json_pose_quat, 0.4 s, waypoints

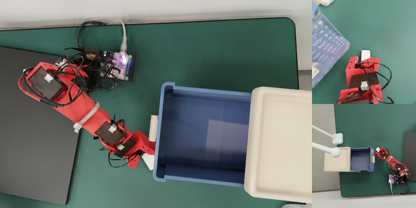R 146 -111 31, 52 -34 -78, -70 -70 -16, 38. Camera 167 -31 432, -5 4 -100, 98 17 -5
{"arm": {"position": [0.146, -0.111, 0.031], "rotation": [0.053, 0.862, -0.384, 0.326], "gripper": 0.038}}

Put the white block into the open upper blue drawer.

{"arm": {"position": [0.154, -0.118, 0.015], "rotation": [0.054, 0.863, -0.384, 0.324], "gripper": 0.004}}
